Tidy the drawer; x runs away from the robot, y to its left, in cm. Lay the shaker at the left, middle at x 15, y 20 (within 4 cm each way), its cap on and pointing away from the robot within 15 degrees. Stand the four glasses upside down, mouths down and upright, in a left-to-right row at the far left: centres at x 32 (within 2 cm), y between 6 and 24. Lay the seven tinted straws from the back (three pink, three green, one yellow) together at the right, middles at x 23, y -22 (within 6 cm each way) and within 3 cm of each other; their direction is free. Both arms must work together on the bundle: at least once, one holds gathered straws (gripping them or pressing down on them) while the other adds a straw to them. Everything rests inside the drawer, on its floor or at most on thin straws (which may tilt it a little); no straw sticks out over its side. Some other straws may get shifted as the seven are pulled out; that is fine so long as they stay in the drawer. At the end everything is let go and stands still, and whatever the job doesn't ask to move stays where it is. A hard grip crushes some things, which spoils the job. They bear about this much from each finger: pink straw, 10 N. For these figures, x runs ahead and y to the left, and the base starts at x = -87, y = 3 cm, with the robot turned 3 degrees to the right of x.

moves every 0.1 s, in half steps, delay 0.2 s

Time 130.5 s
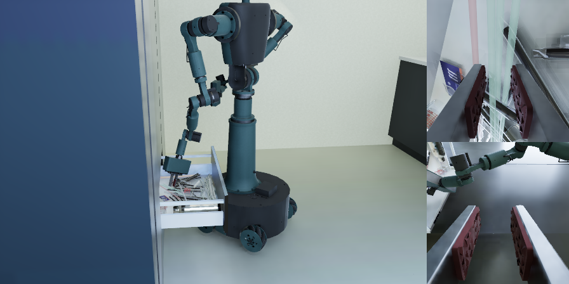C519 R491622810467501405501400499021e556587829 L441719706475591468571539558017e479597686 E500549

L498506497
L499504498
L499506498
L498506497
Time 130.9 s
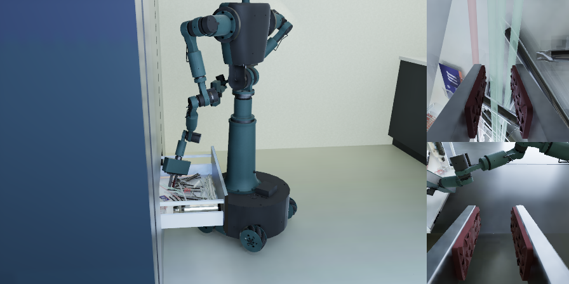C519 R491622810467501405501400499021e556587829 L441720706476592469572539557017e478597686 E500549

L497506500
L497506500
L497504500
L500500500
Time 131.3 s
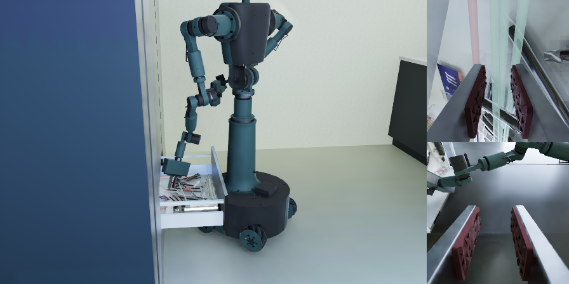C519 R491622810467501405501400499021e556587829 L440722704475592468572539557017e477597687 E500549

L500500500
hold
hold
hold
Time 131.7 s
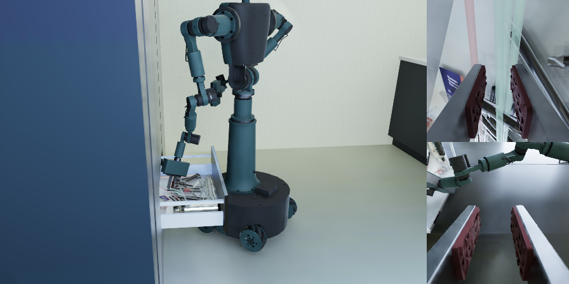C519 R491622810467501405501400499021e556587829 L439722705475592468572539557017e477597687 E500549

hold
L500500500500500500489
L500500500500500500489
hold
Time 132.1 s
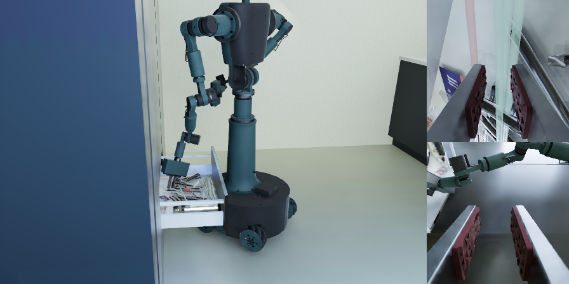C519 R491622810467501405501400499021e556587829 L439722705475592469572539557007e477597687 E500549

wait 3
L500500500500500500507
hold
L504496502503504500500
L505494504507508503500
L515484507516518508500
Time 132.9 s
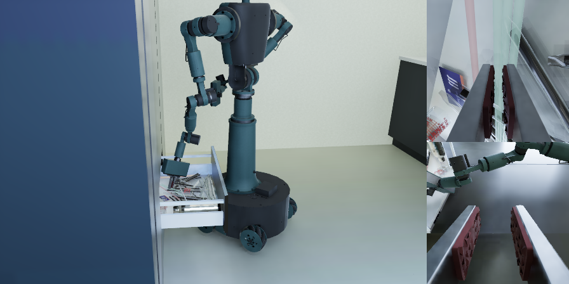C519 R491622810467501405501400499021e556587829 L439721706474592470572539557005e478597684 E500549

L523472511524528513500
L531466510526532516500
L531462512528534519500
L517452527520526515500
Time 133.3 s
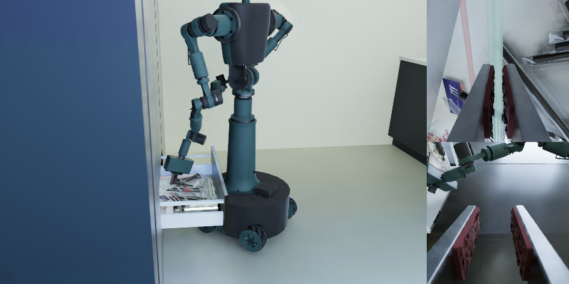C519 R491622810467501406501400499021e556587829 L443716710462592491579537549005e485596670 E500549

L501442543514520512500
L491452543507510507500
L490464531
L493482517
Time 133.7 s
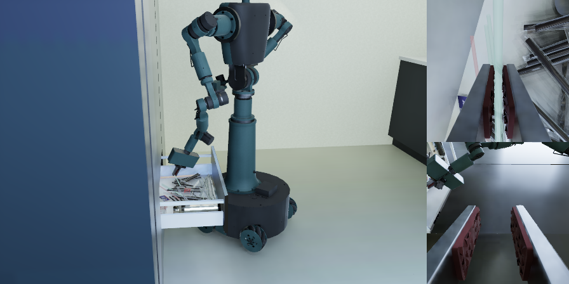C519 R491622810468501405501400499021e556587829 L444705718453588509582539542005e489593658 E500549

L498498504
hold
hold
hold
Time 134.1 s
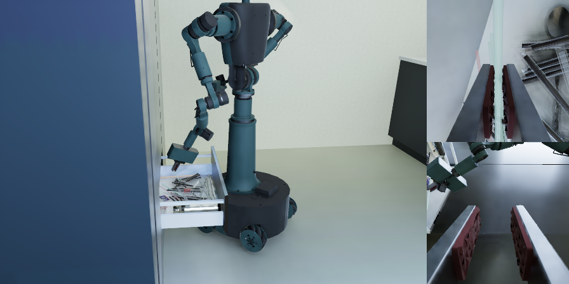C519 R491622810468501405501400499021e556587829 L443703720453588509582539542005e489593658 E500549

L503500508507490495500
L505502514512482489500
L510506527524464478500
L512506541537448469500
L513506550541436461500
L513508552543426457500
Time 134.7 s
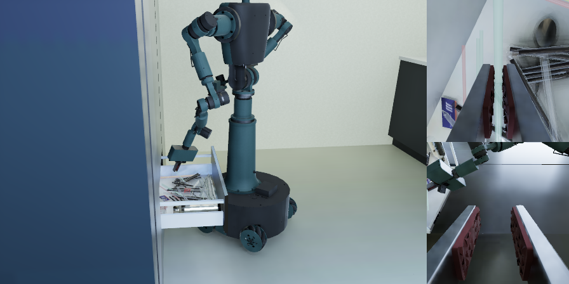C519 R491622810468501405501400499021e556587829 L445704724465593514572517567005e490593659 E500549

L509508555542424456500
L510506552541426454500
L503512549534434459500
L501522546528442463500
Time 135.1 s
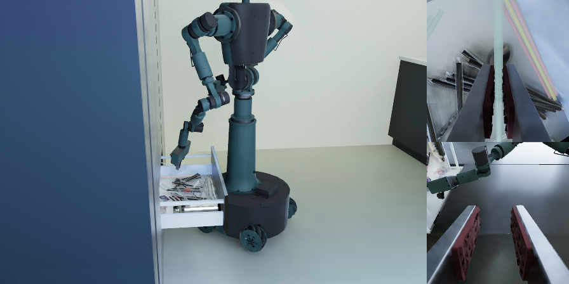C519 R491622810468501405501400499021e556587829 L448706736485594531521473594005e490595664 E500549

L496542547519460475500
L493558546511478485500
L491546536507490493500
L494534519
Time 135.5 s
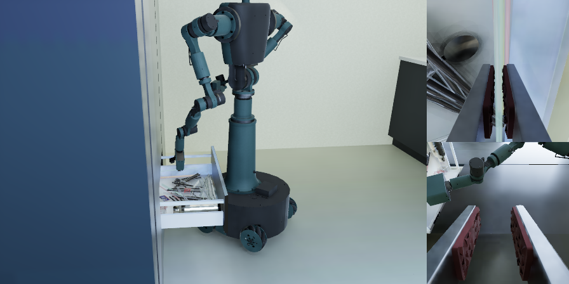C519 R491622810468501405501400499021e556587829 L449715745493591541484458589005e485596672 E500549

L495520513
L497508510
L496502505
hold
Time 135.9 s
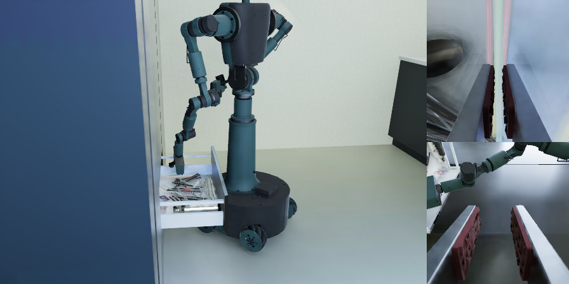C519 R491622810468501405501400499021e556587829 L448720748493590542483457589005e480597680 E500549

hold
hold
hold
L500500500500500500514
L501500502500500500512
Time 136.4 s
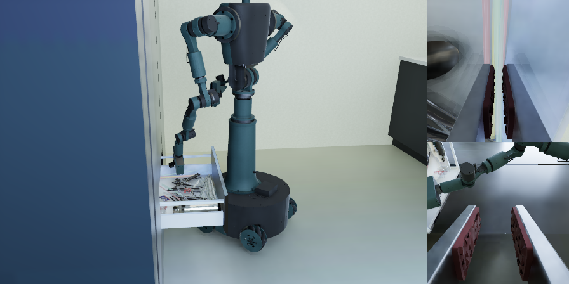C519 R491622810468501405501400499021e556587829 L447720749493590542482457589005e480597681 E500549

hold
hold
hold
hold
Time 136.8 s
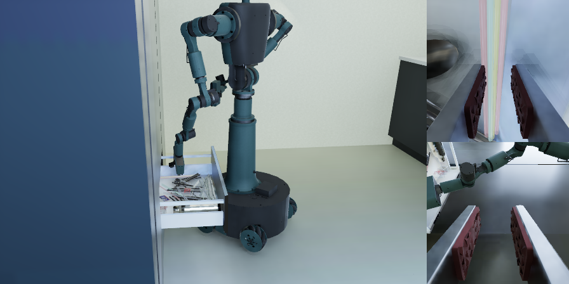C519 R491622810468501405501400499021e556587829 L447720749493590543482457589017e480597681 E500549

L500498497
L500496497
L501474487
L504454478
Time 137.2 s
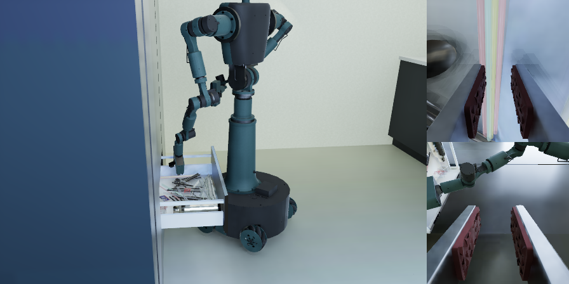C519 R491622810468501405501400499021e556587829 L447719750493590543482456588017e481597679 E500549

L508460473
L507464478
L502480489
L504498495
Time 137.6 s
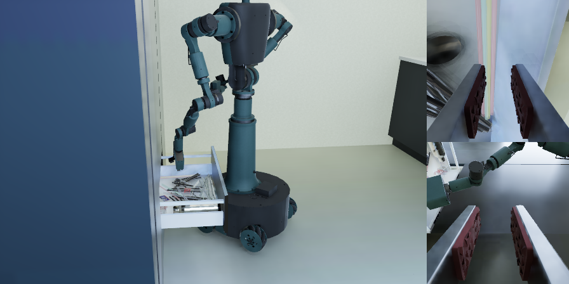C519 R491622810467501405501400499021e556587829 L448710746493590544483456588017e485596671 E500549

hold
hold
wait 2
L501500492494508512540
L506500484487514524540
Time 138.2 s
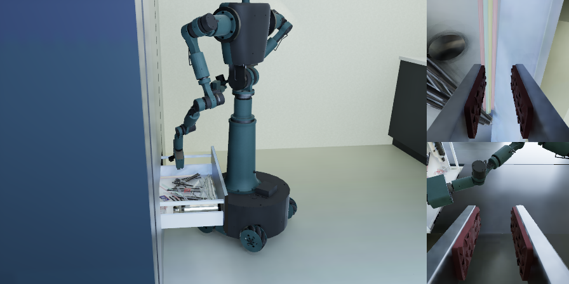C519 R491622810467501405501400499021e556587829 L448709746493590543483456588017e489596670 E500549

L516502471475524535536
L519500465470534544518
L523500457464542543500
L526500450457546540500
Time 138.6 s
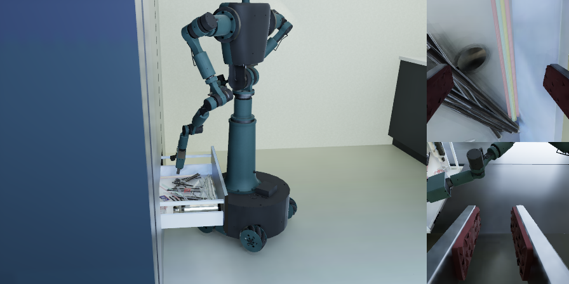C519 R491622810467501405501400499021e556587829 L448709739475592530510471595068e502594675 E500549

L527496437448560537500
L530494425439572531500
L530492418443578516500e508494445
L528492414446576499500e499494432
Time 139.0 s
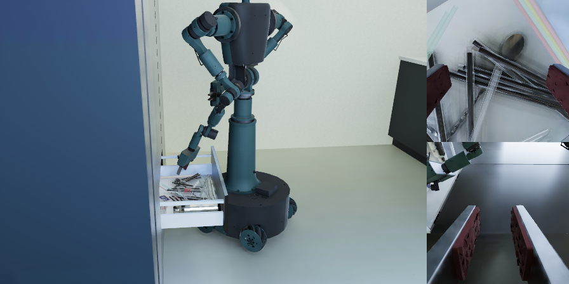C519 R491622810467501405501400499021e556587829 L454709725458590509553517583068e515590678 E500549

L525492418456570487500
L523492425467564477500
L523490425479564466500
L521488426486566459500
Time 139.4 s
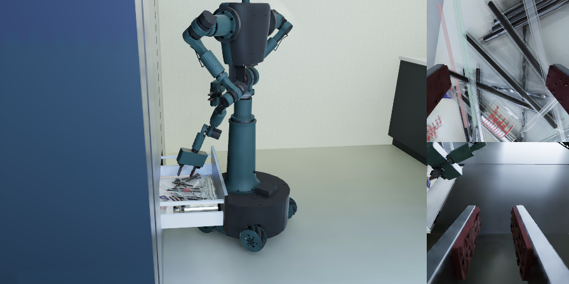C519 R491622810467501405501400499021e556587829 L459707708467594499589532531068e511588663 E500549

L520502432492554461500
L510514441496546466500
L503528466499526478500
L495540489500508493500
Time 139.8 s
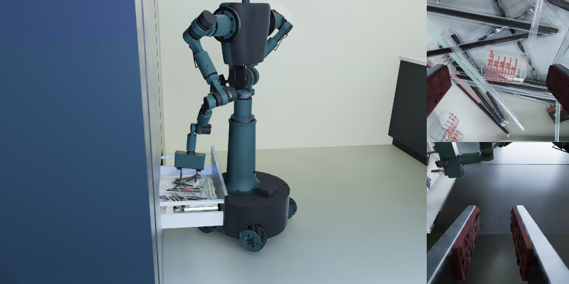C519 R491622810468501405501400499021e556587829 L465707694496600500599504487068e495587646 E500549

L497524500
L500504503
hold
hold
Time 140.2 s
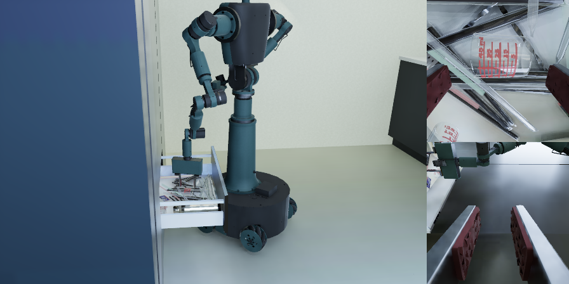C519 R491622810467501405501400499021e556587829 L464712691499600500599501483068e486588645 E500549

L500502503
L500506503
L501508502
L501508502502502499500
L501504502
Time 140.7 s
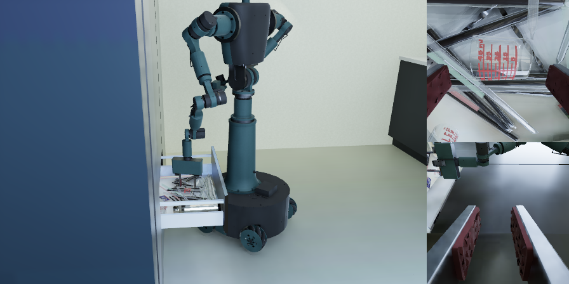C519 R491622810467501405501400499021e556587829 L464713692499600500599501483068e486588645 E500549

L501504502
L501508502
L501508502500502500500
L501506502
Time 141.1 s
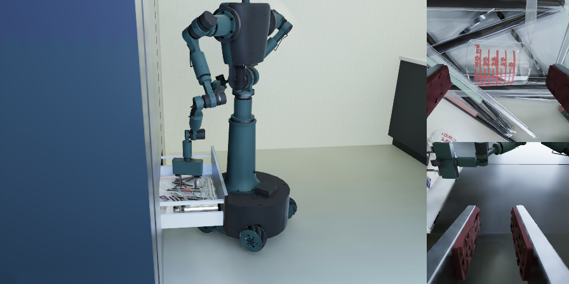C519 R491622810467501405501400499021e556587829 L464714692500600501598500483068e486588646 E500549

L500504500
L500506500
L501508502
L500508503
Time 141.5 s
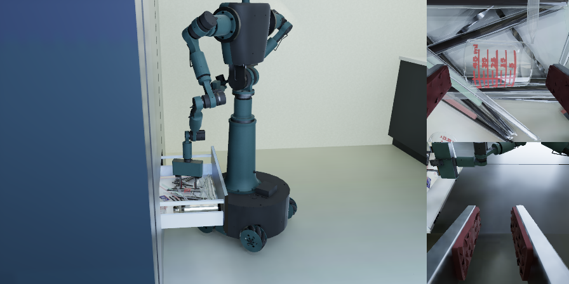C519 R491622810467501405501400499021e556587829 L464716692500600501598500482068e486589647 E500549

L498506501
L498504501
L500506500
L501508502
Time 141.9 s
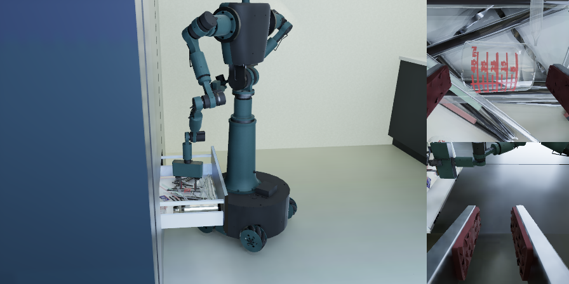C519 R491622810467501405501400499021e556587829 L464717692500600501598500482068e485589648 E500549

L500508500
hold
L500504500
L500506503
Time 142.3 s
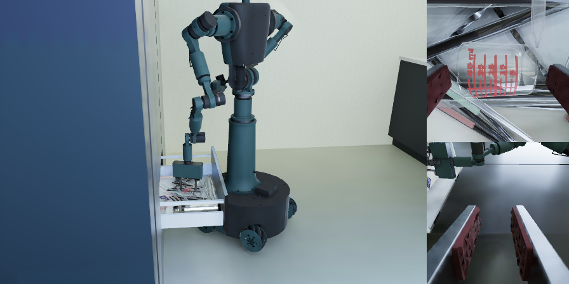C519 R491622810467501405501400499021e556587829 L465718692500600501598500482068e485590649 E500549

L498504501
L500504500
L500506500
hold
